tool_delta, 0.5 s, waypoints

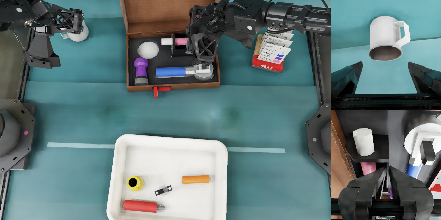R 52 727 405, -31 95 7, 4 9 -100, 3. L -291 690 476, 7 86 50, -99 -1 16, 69. Camera 792, -2 95 30, 100 2 0

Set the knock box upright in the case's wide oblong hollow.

R497492508499501501497 L500500500500500500500
